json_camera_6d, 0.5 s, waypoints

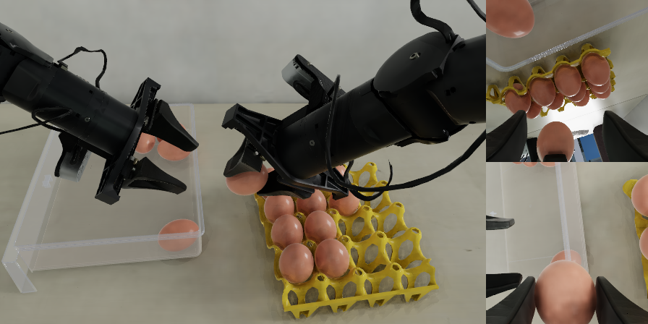R 9 15 459, -60 32 73, 77 48 42, 42. L -79 3 482, 74 45 50, 15 -83 53, 55. Camera 457, 1 -75 -66
{"right": {"position": [0.009, 0.015, 0.459], "rotation": [0.219, -0.814, 0.538, 0.772, 0.482, 0.415], "gripper": 0.042}, "left": {"position": [-0.079, 0.003, 0.482], "rotation": [-0.654, 0.318, 0.686, 0.155, -0.832, 0.533], "gripper": 0.055}}

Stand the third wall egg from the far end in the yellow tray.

{"right": {"position": [0.121, 0.038, 0.462], "rotation": [0.525, -0.578, 0.625, 0.844, 0.448, -0.295], "gripper": 0.037}, "left": {"position": [-0.123, -0.062, 0.600], "rotation": [-0.933, 0.297, 0.204, -0.126, -0.799, 0.587], "gripper": 0.055}}
